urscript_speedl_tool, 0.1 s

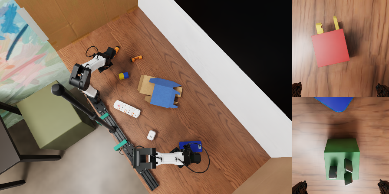R 218 1274 -9, 0 100 0, 61 0 -79, 61. L -310 1272 653, -33 90 29, 77 8 64, 61. Camera 1349, 1 95 31, 100 -1 0

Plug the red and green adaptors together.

speedl(in_tool([0.000, 0.000, 0.000, 0.00, 0.00, 0.00]), a=5) # right
rq_move(90) # right
speedl(in_tool([0.004, -0.009, 0.027, 0.12, 0.05, -0.31]), a=5) # left
rq_move(88) # left
